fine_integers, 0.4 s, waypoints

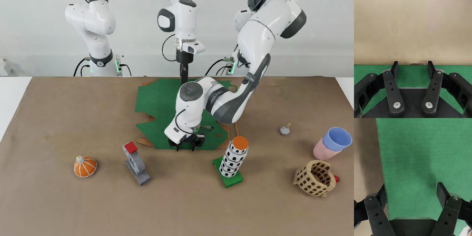R 295 27 84, 36 -2 -93, 93 -2 36, 75. L 584 29 17, 1 0 -100, -2 -100 0, 60. Camera 1045 -31 878, -58 3 -81, 2 100 2
29496,2746,8437,20370,19881,3533,7530,58378,2859,1723,31394,-391,212,5961

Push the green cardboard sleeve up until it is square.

32664,2904,10603,19991,20613,3624,7476,56627,3422,2364,31349,337,-1211,5987
